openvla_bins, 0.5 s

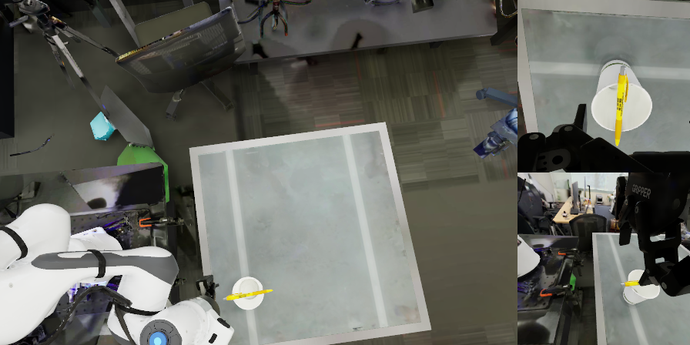R -102 334 998, 18 14 97, -19 -97 18, 88. Camera 1256, 0 -18 -98

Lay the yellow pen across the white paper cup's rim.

128 128 128 128 128 128 255
